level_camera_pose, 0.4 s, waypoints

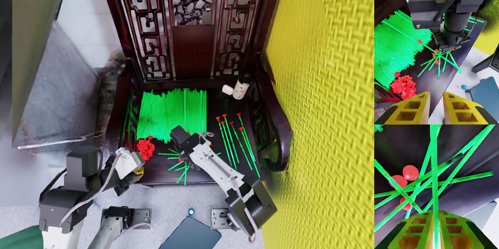R 9 840 156, 2 100 -1, 82 -2 -57, 4. L -166 625 96, 58 71 39, 58 -2 -81, 13. Camera 906, -2 93 36, 100 2 0
R502710289502600499582498443004 L458656274558571539558498419013

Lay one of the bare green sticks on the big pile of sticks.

R501707290500600502582502442000 L458656274558572539558498419013
